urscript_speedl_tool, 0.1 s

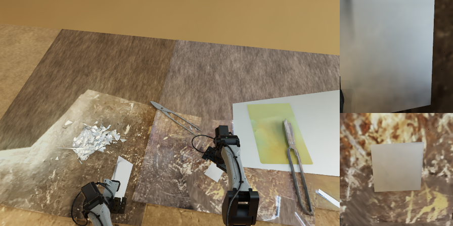R 224 1002 361, 1 100 -1, 82 -1 -58, 97. L -259 1080 213, 10 95 31, 99 -5 -15, 97. Camera 1099, 0 84 55, 100 0 0

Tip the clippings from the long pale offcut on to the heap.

speedl(in_tool([0.000, 0.000, 0.000, 0.00, 0.00, 0.00]), a=5) # right
rq_move(1) # right
speedl(in_tool([0.084, -0.008, -0.190, 0.10, 0.08, 0.01]), a=5) # left
rq_move(1) # left
